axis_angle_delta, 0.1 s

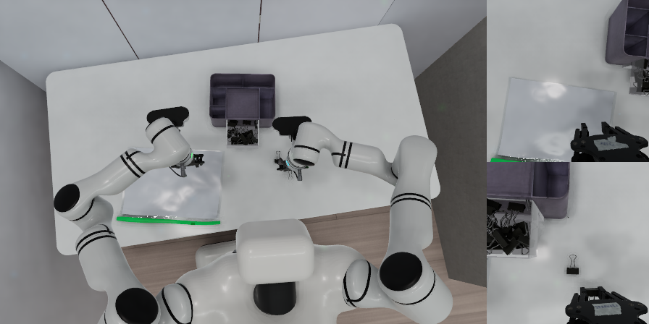R 282 -135 53, 2 -1 -100, -7 -100 1, 24. L 318 155 124, 0 0 -100, 1 -100 0, 30. Camera 119 28 1183, 17 -2 -98, -13 -99 0

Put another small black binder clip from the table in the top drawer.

right position: 1.6 1.3 5.0; rotation: 0.00 -1.00 -0.01 3.5; gripper: 1.2
left position: 0.0 0.0 0.0; gripper: 3.0
